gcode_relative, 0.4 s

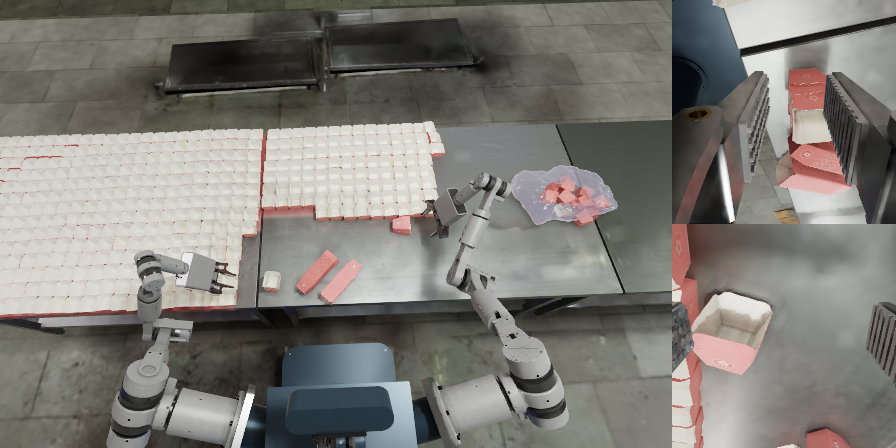R 560 -359 100, 2 25 -97, -97 -21 -8, 81. L 358 343 170, 8 -36 -93, 98 -16 15, 29. Camera 27 0 1256, 43 -1 -90, -4 -100 -1

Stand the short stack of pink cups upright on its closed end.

T1 G91 G1 X11.9 Y23.1 Z-11.4 A2.1 B4.7 C-12.6 S80.6
T2 G91 G1 X0.0 Y0.0 Z0.0 A0.0 B0.0 C0.0 S30.2
